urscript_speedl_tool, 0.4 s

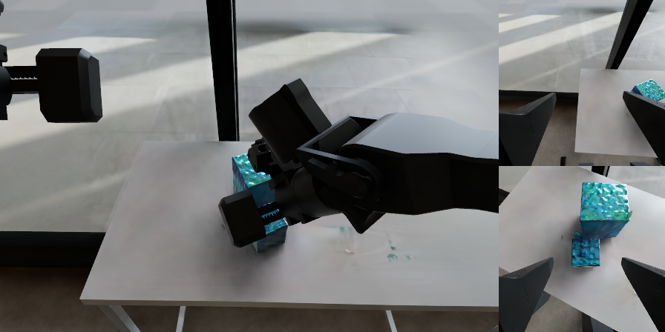R 42 363 283, -23 83 51, 91 -1 42, 86. L -232 182 289, -5 63 78, 100 1 5, 86. Camera 493, 0 70 71, 100 0 0

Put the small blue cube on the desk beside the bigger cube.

halt
